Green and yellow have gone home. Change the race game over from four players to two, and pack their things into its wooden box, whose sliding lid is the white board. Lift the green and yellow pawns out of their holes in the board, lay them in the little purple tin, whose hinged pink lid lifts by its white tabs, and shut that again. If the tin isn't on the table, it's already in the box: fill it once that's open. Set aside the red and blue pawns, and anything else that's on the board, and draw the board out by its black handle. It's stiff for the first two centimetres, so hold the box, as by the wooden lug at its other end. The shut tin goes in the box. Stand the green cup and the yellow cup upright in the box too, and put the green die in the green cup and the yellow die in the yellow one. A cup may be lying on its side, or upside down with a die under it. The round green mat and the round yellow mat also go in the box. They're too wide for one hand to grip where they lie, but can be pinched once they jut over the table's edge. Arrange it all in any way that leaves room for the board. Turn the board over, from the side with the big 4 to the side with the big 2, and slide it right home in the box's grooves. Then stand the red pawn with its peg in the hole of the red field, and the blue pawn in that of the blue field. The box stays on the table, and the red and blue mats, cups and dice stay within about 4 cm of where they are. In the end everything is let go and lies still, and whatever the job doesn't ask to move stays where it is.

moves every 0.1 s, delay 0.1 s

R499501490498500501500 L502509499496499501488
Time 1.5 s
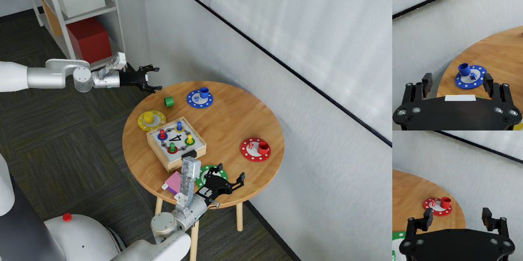C548 R531691383566510574427530561070e433662277 L472693487595518526482464591070e335660448

R497503480497499501500 L504517498491497501488
R497505470495499501500 L505522498489496501492
R496506465494499502500 L505522498488496502500
R496505466494498502500 L505520499489496502500
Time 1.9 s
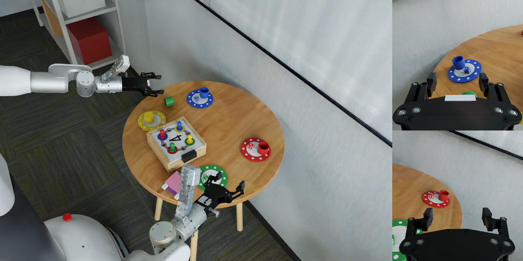C548 R530692375565515574426532559070e432659271 L474700485593523527479475595058e338662446

R495506465494498502500 L505519499490496501500
R495506464494498502500 L505521499489496501500
R495506464494498502500 L505521499489495501500
R496505463493498502500 L504517500491496501500
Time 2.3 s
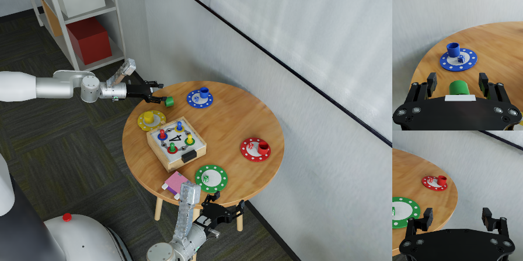C548 R528694361562523575423534554070e431651261 L475709485591530528474490596058e342665442

R495506463493498502500 L504514500493497501500
R495505464494498502500 L503513501493497501500
R495506467494498502500 L502507500496498501500
R496505471495498501500
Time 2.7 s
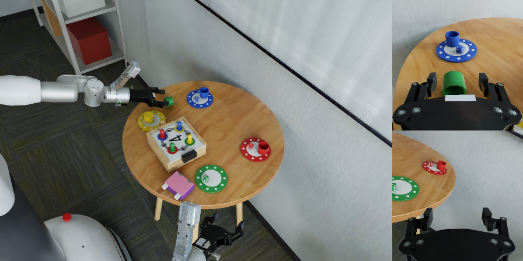C548 R527696346560531574421536549070e430642252 L477715484589534529470499595058e346666440

R496504476496498501500 L501499501
R497504480496499501500
R498504484497499501500 L501498500
R498502491
